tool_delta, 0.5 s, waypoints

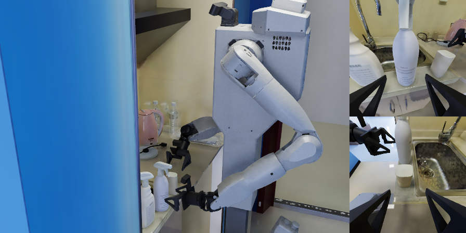R 2 885 1679, -31 57 -76, -93 -1 37, 80. L -10 903 1441, -82 19 54, 55 -1 84, 89. Camera 984, 0 34 94, 100 0 0

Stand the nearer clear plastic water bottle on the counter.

R471514429479506515501 L533542491484498504501
